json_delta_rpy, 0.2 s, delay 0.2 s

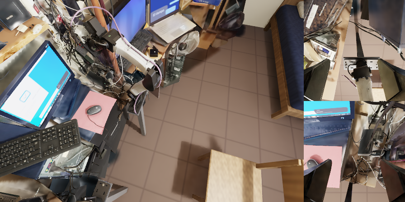R 271 -353 307, 84 0 -54, 1 -100 2, 87. L 187 353 305, 46 0 -89, 1 -100 0, 87. Camera -231 108 885, 14 -44 -89, -96 -29 0

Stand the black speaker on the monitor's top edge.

{"right": {"position": {"x": -18.9, "y": -14.5, "z": -18.0}, "rotation": {"roll": -1.2, "pitch": 2.2, "yaw": -3.8}}}
